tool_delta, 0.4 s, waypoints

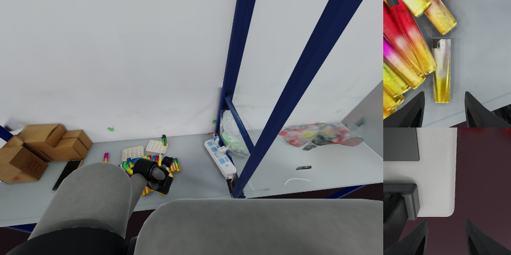R 260 884 2, 0 100 -1, 100 0 0, 38. L -129 667 272, 7 98 17, 95 -1 -33, 39. Base. Camera 717, 0 72 70, 100 0 0

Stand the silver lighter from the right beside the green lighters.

R499500500500499500499 L496494505503495499495 B500500500
